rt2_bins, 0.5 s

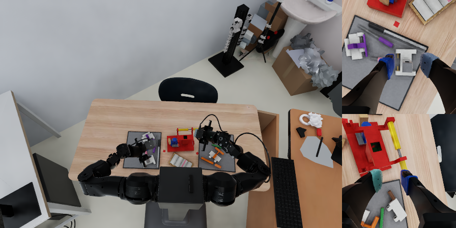R 329 -109 195, 46 55 -70, 89 -24 39, 23. L 228 169 152, 21 -50 -84, -92 -39 0, 36. Camera -111 17 1246, 47 2 -88, 2 -100 -2

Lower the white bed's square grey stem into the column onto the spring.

0 118 134 142 140 159 107 189 118 148 102 133 130 124 159
